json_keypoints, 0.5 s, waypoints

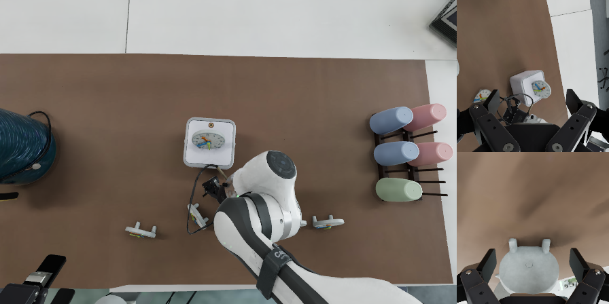R 389 45 49, -33 44 -84, -80 -60 0, 87. L 343 227 444, 66 -1 -75, 72 -25 64, 88. Camera 467 7 765, 14 -1 -99, 0 -100 1
{"right": {"points": [428.9, -7.3, 149.6, 432.2, 77.0, 48.9, 346.4, 13.0, 49.4]}, "left": {"points": [263.3, 227.7, 533.5, 381.7, 212.9, 478.3, 303.9, 240.2, 409.1]}}

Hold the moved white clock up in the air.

{"right": {"points": [429.2, -3.2, 148.4, 434.3, 81.3, 47.8, 346.8, 19.2, 48.4]}, "left": {"points": [261.9, 231.9, 538.1, 380.6, 214.5, 484.2, 303.5, 238.4, 413.5]}}
